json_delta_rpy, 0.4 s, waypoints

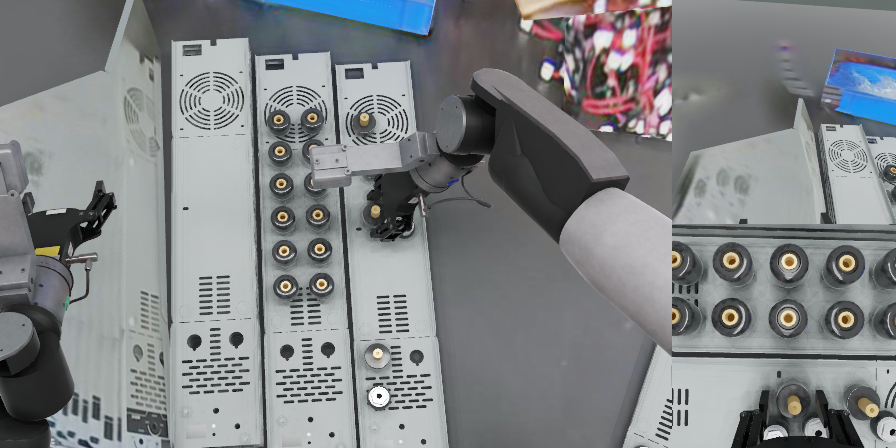R 508 32 30, -5 35 -94, 99 13 -1, 43. L 438 376 205, 79 15 -59, 20 -98 1, 70. Camera 114 60 1097, 33 2 -94, 7 -100 0

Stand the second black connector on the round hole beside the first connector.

{"right": {"position": {"x": 0.1, "y": -0.3, "z": -3.5}, "rotation": {"roll": -0.1, "pitch": -0.5, "yaw": -0.1}, "grip": 0.31}, "left": {"position": {"x": -0.1, "y": -0.2, "z": -0.2}, "rotation": {"roll": 0.0, "pitch": 0.0, "yaw": -0.1}}}
